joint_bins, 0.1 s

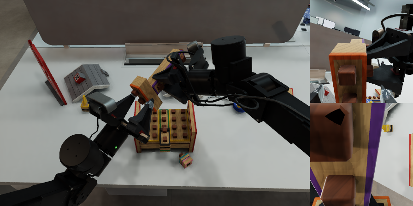R joints 27 97 90 -18 -34 65, 400 10 305, 41 84 -35, 0 -38 -92, 31. L joints -35 84 35 65 1 -17, 352 54 290, 78 -57 27, -63 -72 29, 60. Camera -1 -1 701, 64 4 -77, 2 -100 -3

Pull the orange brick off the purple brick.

128 128 128 128 128 128 0 127 130 131 127 127 128 175
